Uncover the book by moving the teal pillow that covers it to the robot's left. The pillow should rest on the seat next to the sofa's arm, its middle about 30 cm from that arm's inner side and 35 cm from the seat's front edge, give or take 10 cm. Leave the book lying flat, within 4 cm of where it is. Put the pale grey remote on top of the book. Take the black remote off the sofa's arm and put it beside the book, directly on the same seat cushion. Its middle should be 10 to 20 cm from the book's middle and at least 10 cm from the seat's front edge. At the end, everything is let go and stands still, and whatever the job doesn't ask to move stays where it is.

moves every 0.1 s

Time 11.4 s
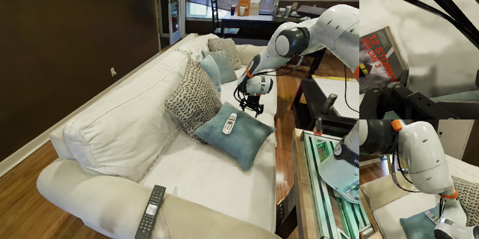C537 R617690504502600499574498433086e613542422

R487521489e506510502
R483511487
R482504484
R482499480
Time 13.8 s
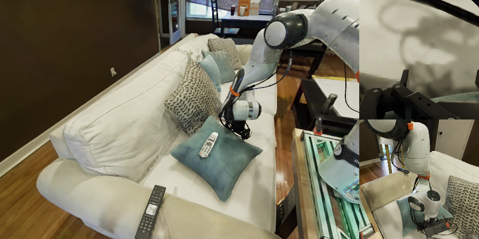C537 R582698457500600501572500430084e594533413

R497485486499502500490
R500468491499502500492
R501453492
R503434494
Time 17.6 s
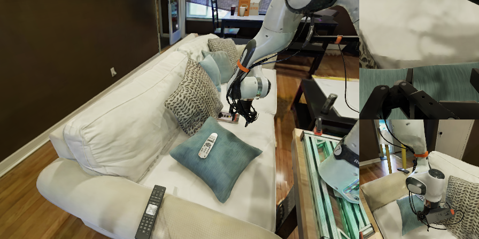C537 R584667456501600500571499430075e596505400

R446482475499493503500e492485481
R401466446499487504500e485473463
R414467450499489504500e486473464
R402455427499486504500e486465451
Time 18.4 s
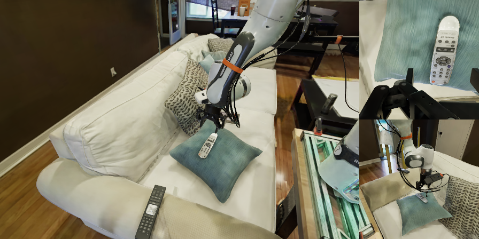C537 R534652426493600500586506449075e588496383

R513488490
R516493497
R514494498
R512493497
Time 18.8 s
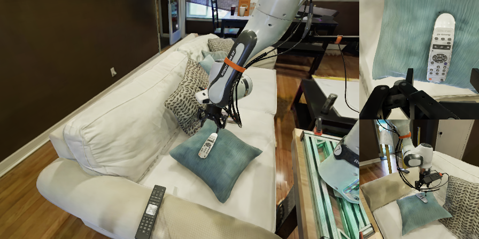C537 R536652425493600499586505449075e589494382

R509493497
R506493497
R503495498
R501498499
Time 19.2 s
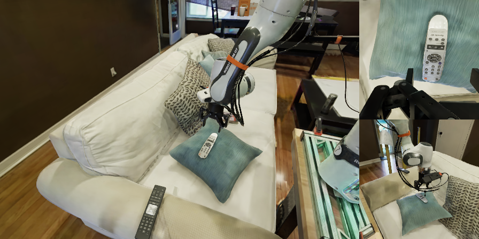C537 R538650424494600499586504449075e590493381

hold
R499502500
R499502500
R498502501
R498502501
R498502501
R498502501
R498502501
R498502501
R498502501
R498502501
R499502501
R499502501
R499502501
R499501501
R499501501
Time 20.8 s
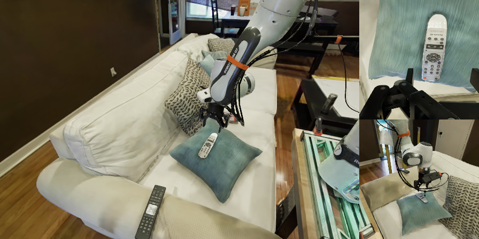C537 R538650424495600498586504449075e590492381

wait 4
R499508500
R499516500500501499500
R498529500499502498500
R496540500499503498500
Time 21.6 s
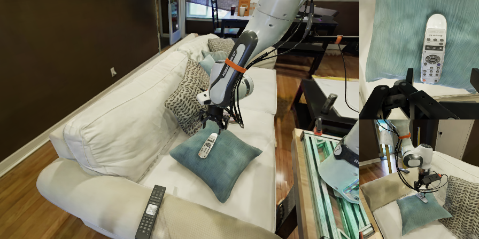C537 R538654423496600497585502448075e588495382

R495543501499503498500
R495543502499503498500
R495537502
R495531503
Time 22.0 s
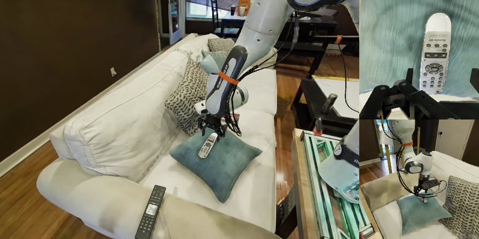C537 R538666423499600496584498446075e582504386

R495527503
R495525502
R495523501
R495522500
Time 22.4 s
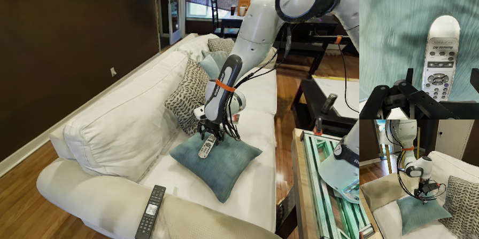C537 R538673423500600496584498446075e579510388

R495515500
R495509499
R495504499
R495501499
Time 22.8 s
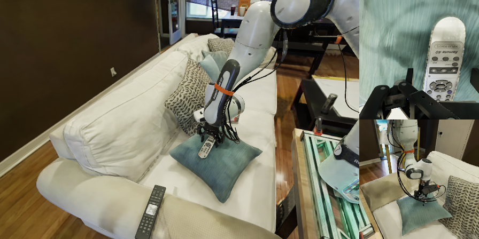C537 R538676424500600496584498446075e578513389

R496500498
R496500498
R497501497500501502460
R498501497500501501460
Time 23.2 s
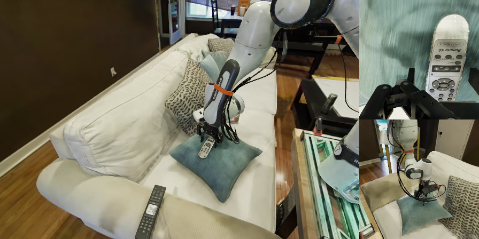C537 R537676424499600497584499446067e578513389

R500500498500501501460
R501501499500500501460
R502501500500500500460
R504501499500500500460
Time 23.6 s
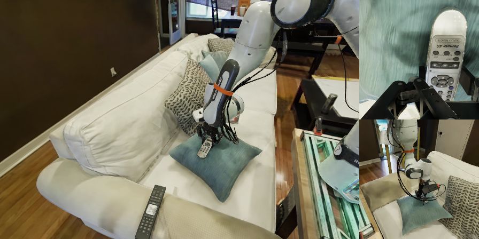C537 R536675423498600497584500445046e578513389

R504501499499500500460
R504501499499500500460
R504501499
R504501499
R504501499
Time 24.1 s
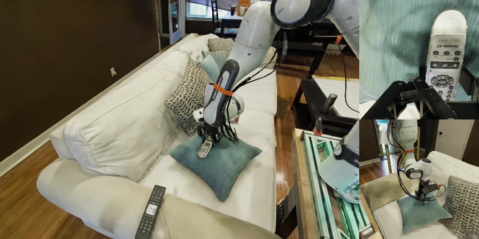C537 R536676423498600497583500445046e578513389

R503501499
R503487500
R503473501
R504456503
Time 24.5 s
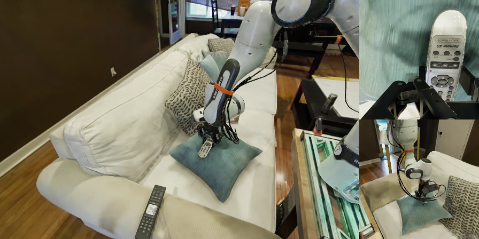C537 R537675423498600497583500445046e579511389

R504440505
R504431506
R504429505
R505445501
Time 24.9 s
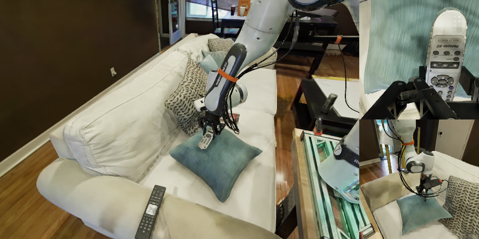C537 R537661426497600497583501444046e584502386

R505462498
R505477496
R504486497
R502488498
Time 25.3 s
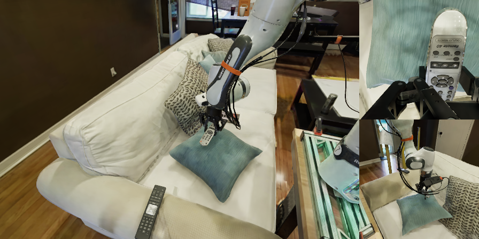C537 R538656426497600496583500444046e587498384

R501488499
R500487500
R499489500
R500493500
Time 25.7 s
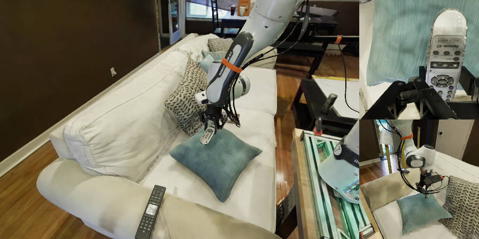C537 R538654426498600496584500445046e587496382

R500497499
hold
R501503500
R500503501
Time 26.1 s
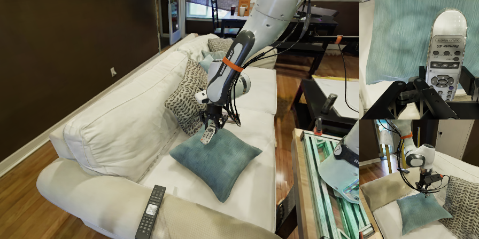C537 R538653425498600496584499446046e588495382

R499502501
R498502501
R498502501
R498502501
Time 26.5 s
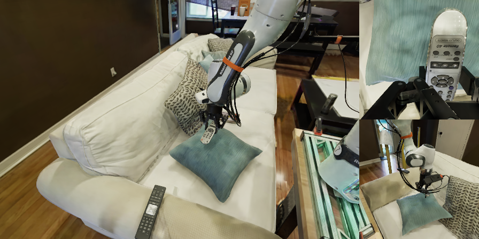C537 R538653425498600496584499446046e588495382

R498502501
R498502501
R498502501
R498502501
R498502501
R498502501
R498502501
R498501501
R498501501
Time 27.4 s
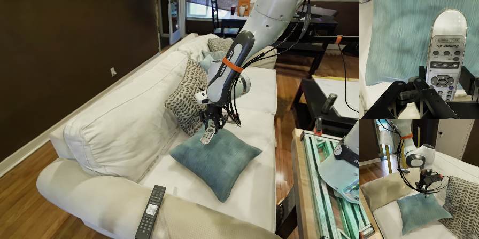C537 R538653425499600496584499445046e587495382

R498500501
hold
hold
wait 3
R502502509500505500490e500502504
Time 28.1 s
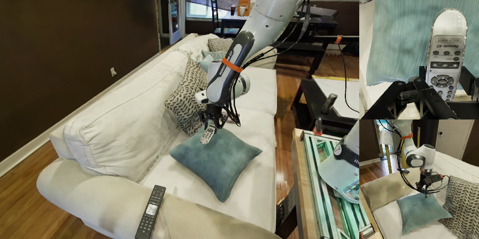C537 R538653426498600496584499445046e588496383

R509506534500517502490e503509516
R522512571499534504490e509520534
R543519610498551506490e518531554
R538518593498541505490e516528546
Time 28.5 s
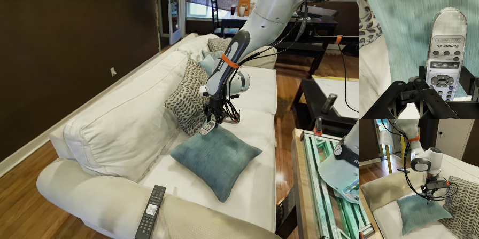C537 R544655444494600498562502421046e590500390

R554523606497549507490e525535554
R567527611496558510490e533542557
R585529620495567512490e544548560
R566523589496549510490e536538546
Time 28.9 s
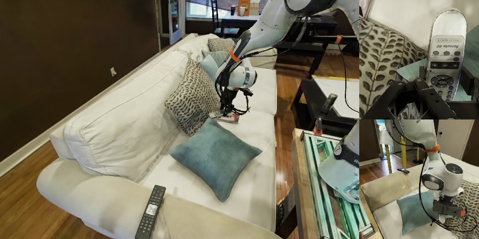C537 R567661478486599504508505400046e600510405

R570523580496546511490e539538541
R560520565496542511490e535534532
R544516549497534510490e529528524
R525511530497521508490e519519515
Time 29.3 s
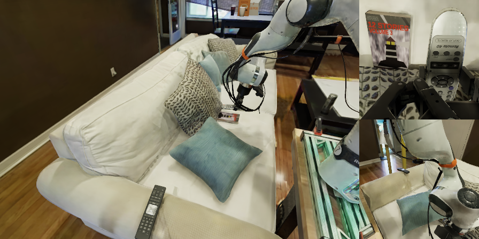C537 R588667497482598509469503405046e610518415

R506506514498511506490
R493502504498505505490
R489500500498502504490
R492499499498501503490
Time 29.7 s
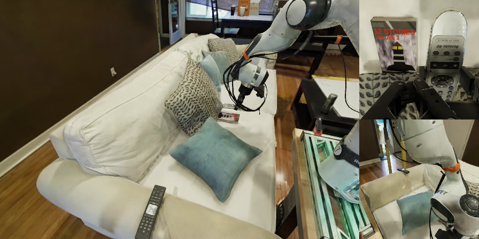C537 R589668500480597510463502407046e612521417

R496499499498501503490
R498500500
hold
hold
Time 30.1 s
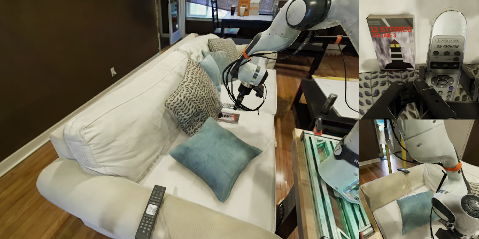C537 R588668500478597509461499408046e612521417

R502501500
R502500500
R502500500
hold
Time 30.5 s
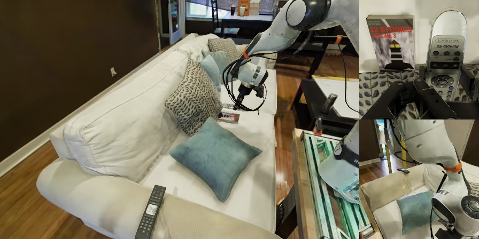C537 R588668500478597508462499408046e612521417

hold
hold
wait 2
R501504506
R503508512
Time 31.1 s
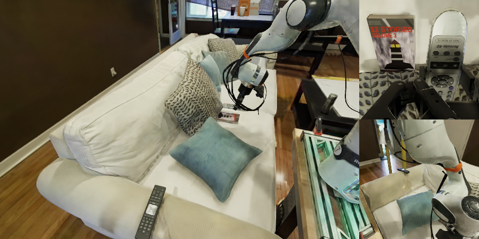C537 R588668500477597508462499407046e612522417

R505515522
R508522530
R510527536
R511530540501499499490
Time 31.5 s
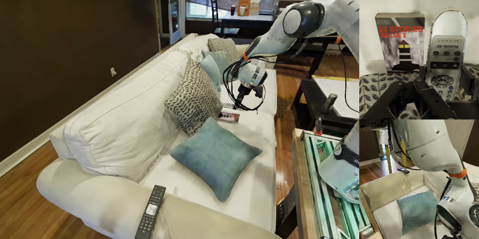C537 R589671506476597508462498407046e613527419

R510533541
R508534541500498498490
R506537538
R503540537
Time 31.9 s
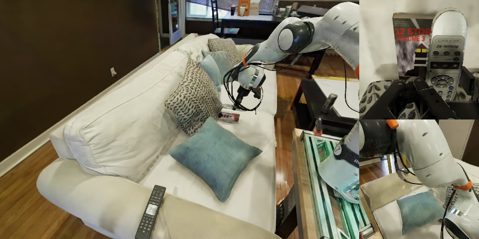C537 R592679516475597508464498407046e614540423

R499543529
R496542522
R495536516501501497490
R495531513501501497490
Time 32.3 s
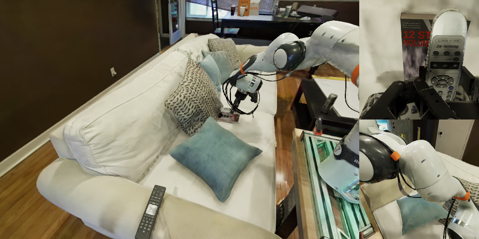C537 R591691522475597507465498406046e615558423

R497525511501501497490
R498519509501502497490
R500516507500502497490
R501514505500502497490
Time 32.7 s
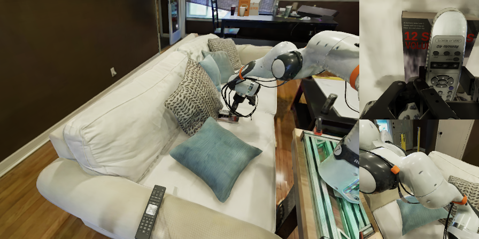C537 R589696523475596508465499406046e616566422

R502513505500501497490
R503513504500501497490
R503513503500502497490
R504513503500502497490
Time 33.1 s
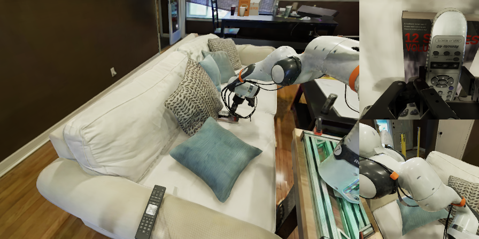C537 R589699524475596508465499406046e616570421

R504510502500502497490
R504507502500502497490
R504505502500502497490
R504505501500501496490
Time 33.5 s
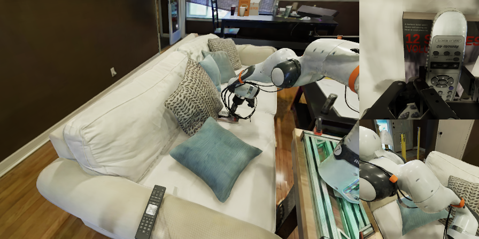C537 R589700524475596508465499406046e617572421

R504505501499501496490
R504505500499502496490
R504505500500502497490
R503504500
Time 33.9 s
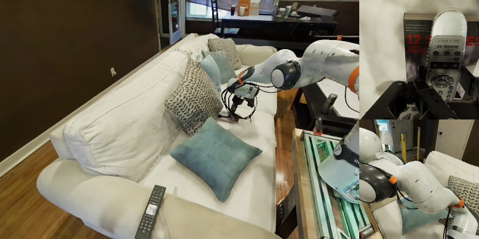C537 R589700524476597508464499407046e617574420

R503504499
R503503499
R503503499
R502503499
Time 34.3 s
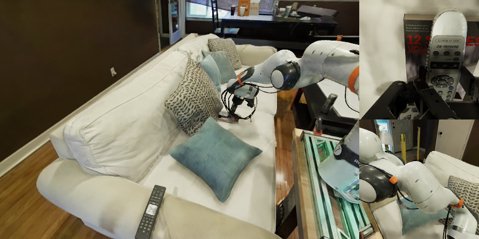C537 R589700524477597508464499407046e617574420

R502502499
R502502499
R502502499500500500529
R502502499500500500529
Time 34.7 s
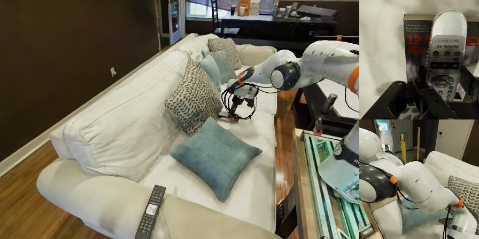C537 R589701524477597508464500407046e616574420

R502502499500500500529
R499500501500500500521
R496495503500500501512
R495493504
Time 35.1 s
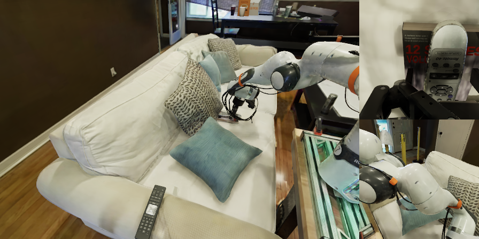C537 R591702524479597508464500407075e617575420

R495494503
R496496501
R497497499
R497499498
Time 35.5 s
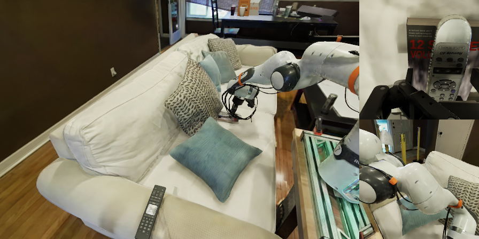C537 R590701525478597509464501407076e617575420

R498499497
R498499497
R498499498
R500486497
R501474495
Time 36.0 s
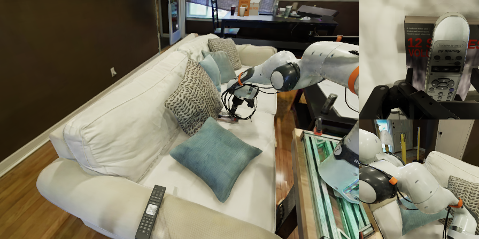C537 R590700525478597508464500407076e616573420

R503459490
R505447484
R507439475
R508434466
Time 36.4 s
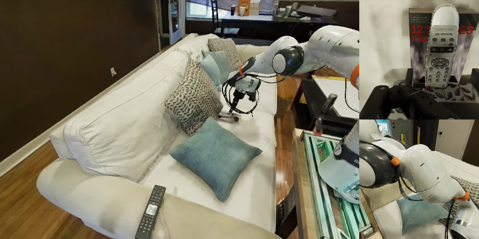C537 R590687525477597508463500407076e615557423

R510431456
R513429450
R515428445
R514447453
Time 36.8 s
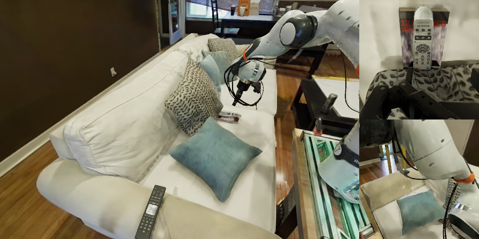C537 R591669517477597507464498407076e614533421

R515448452
R515449453
R516446452
R516445453
